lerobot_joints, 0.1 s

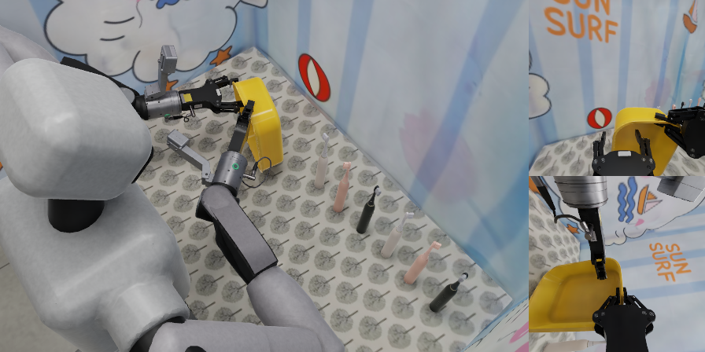R joints 42 19 -86 -109 -38 49 -5, 413 180 259, 79 62 2, 8 -12 99, 6. L joints -17 89 66 -122 -63 -34 21, 435 263 217, 94 -33 -11, -33 -94 4, 69. Camera 12 -403 1118, 32 42 -85, 80 -60 0
{"right_j1.pos": 42.5, "right_j2.pos": 18.6, "right_j3.pos": -86.3, "right_j4.pos": -108.6, "right_j5.pos": -38.1, "right_j6.pos": 48.9, "right_j7.pos": -5.4, "right_grip.pos": 9, "left_j1.pos": -17.5, "left_j2.pos": 88.6, "left_j3.pos": 66.3, "left_j4.pos": -121.8, "left_j5.pos": -63.1, "left_j6.pos": -34.1, "left_j7.pos": 20.6, "left_grip.pos": 99}

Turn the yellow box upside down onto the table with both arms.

{"right_j1.pos": 40.8, "right_j2.pos": 19.1, "right_j3.pos": -89.5, "right_j4.pos": -104.8, "right_j5.pos": -47.8, "right_j6.pos": 47.2, "right_j7.pos": -8.6, "right_grip.pos": 0, "left_j1.pos": -16.8, "left_j2.pos": 88.6, "left_j3.pos": 67.0, "left_j4.pos": -123.8, "left_j5.pos": -61.1, "left_j6.pos": -32.3, "left_j7.pos": 24.8, "left_grip.pos": 100}
